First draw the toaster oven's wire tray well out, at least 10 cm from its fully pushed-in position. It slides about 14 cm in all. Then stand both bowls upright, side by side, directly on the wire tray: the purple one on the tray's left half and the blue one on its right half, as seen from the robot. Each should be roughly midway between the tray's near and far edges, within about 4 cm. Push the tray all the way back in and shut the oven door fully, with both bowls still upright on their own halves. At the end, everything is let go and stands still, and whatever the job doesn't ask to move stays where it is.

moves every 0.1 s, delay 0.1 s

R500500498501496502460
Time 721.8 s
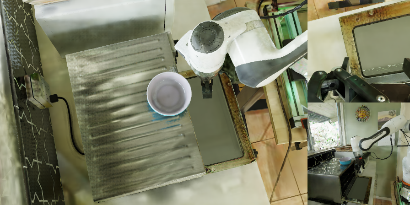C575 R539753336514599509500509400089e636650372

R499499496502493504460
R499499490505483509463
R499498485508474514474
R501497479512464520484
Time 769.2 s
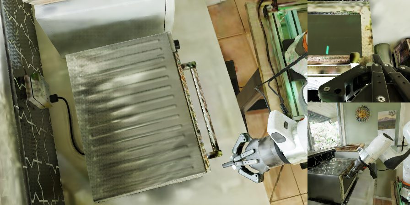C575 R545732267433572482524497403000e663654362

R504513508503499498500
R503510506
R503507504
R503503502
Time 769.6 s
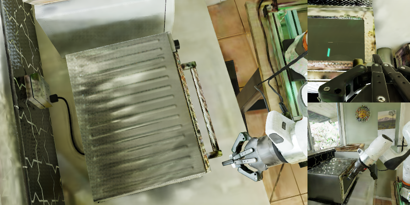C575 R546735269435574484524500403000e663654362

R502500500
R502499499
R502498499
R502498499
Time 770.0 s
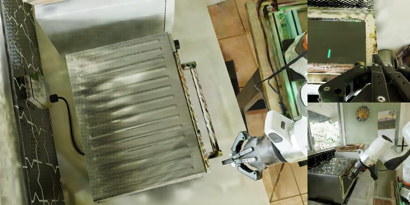C575 R546736269435574484524500403000e663654362

R501498499
hold
hold
hold
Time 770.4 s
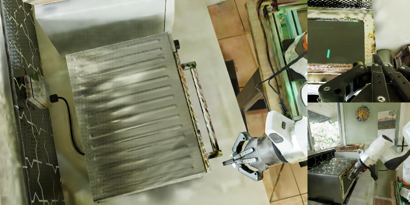C575 R546735269435574483525500403000e663654362

hold
hold
hold
hold
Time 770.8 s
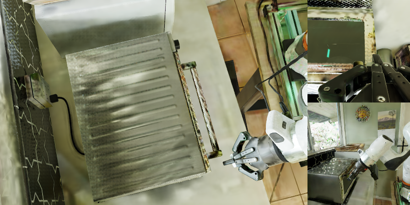C575 R546735269435574483525500403000e663654362

hold
R504496502500500500540
R509493503500500500540
R519485505500500500540
R528479508501500500540
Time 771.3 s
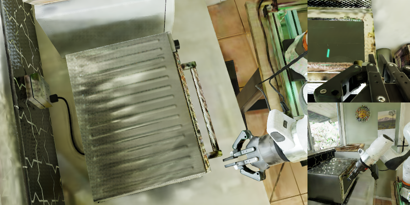C575 R547734269435574482525499403018e665654363

R528480510502501500540
R525482511502501500540
R516490510502501500540
R508496509503501500537
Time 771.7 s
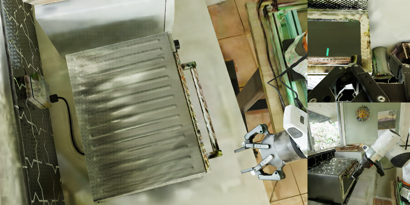C575 R555728270435574481525498403056e671656368

R502501507503501499528
R500504505503501499519
R500504504502501498509
R500503504
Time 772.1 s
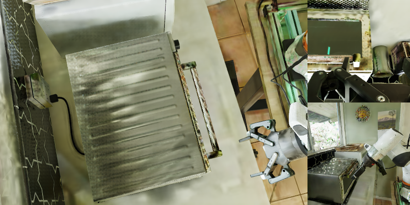C575 R556727271434573482525499403088e673656370

R500502502
hold
R501501498
R501500497
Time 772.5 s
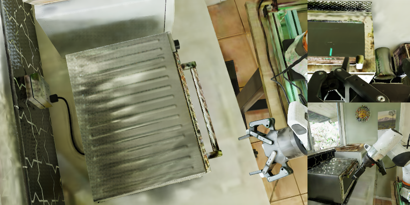C575 R556728272435574484524500403088e673656370

R500500497
R500499498
R499499498
hold
hold
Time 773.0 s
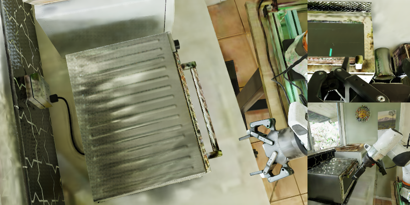C575 R556728272435574484524500403088e673656370

hold
hold
hold
hold
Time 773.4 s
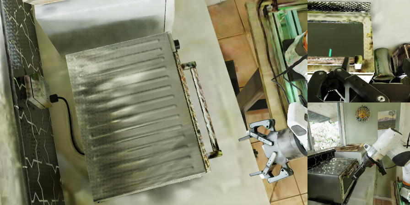C575 R556728271435575483524499403088e672656370

hold
hold
hold
hold
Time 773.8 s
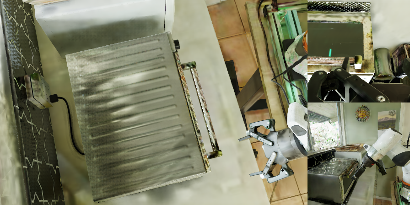C575 R556728271435575483525500403088e672656370

hold
hold
hold
hold
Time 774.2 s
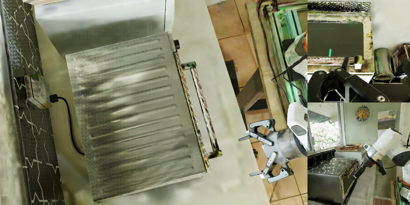C575 R556728271435575483525500403088e672656370

hold
hold
hold
hold
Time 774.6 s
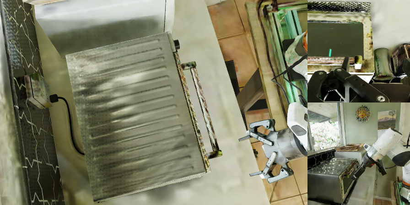C575 R556728271435575483525500403088e672656370

done
